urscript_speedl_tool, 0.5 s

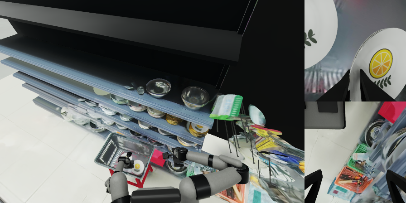R 152 1066 403, -2 100 0, -5 0 100, 89. L -239 1410 482, 25 96 15, 97 -25 -5, 12. Camera 996, -2 72 69, 100 3 0

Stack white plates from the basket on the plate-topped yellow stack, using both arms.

speedl(in_tool([0.047, -0.001, -0.019, -0.44, 0.17, -0.25]), a=5) # right
rq_move(82) # right
speedl(in_tool([0.043, 0.063, -0.179, -0.05, -0.04, 0.13]), a=5) # left
rq_move(255) # left
